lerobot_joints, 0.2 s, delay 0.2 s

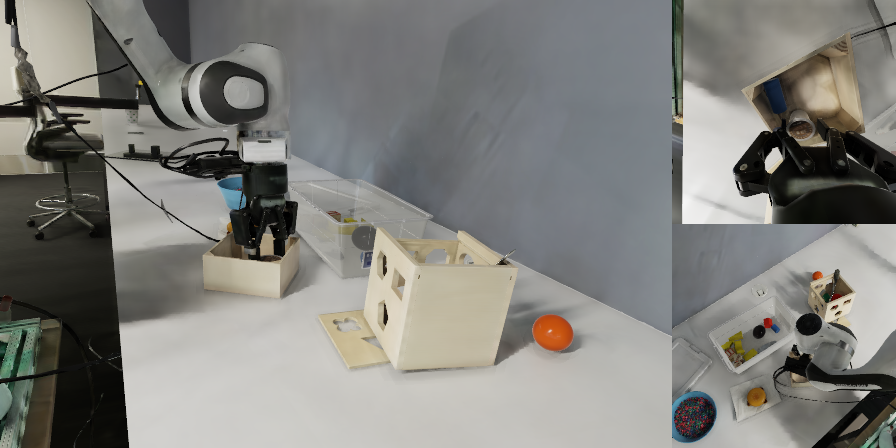R joints 22 -4 -11 -145 -13 139 84, 442 67 46, 0 -14 -99, 88 48 -7, 57. Camera 208 -636 356, 44 85 -31, 90 -44 5
{"j1.pos": 21.9, "j2.pos": -3.9, "j3.pos": -10.5, "j4.pos": -144.6, "j5.pos": -13.4, "j6.pos": 138.9, "j7.pos": 83.7, "grip.pos": 65}

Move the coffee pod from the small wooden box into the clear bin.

{"j1.pos": 21.9, "j2.pos": -3.9, "j3.pos": -10.5, "j4.pos": -144.5, "j5.pos": -13.4, "j6.pos": 138.9, "j7.pos": 83.7, "grip.pos": 61}
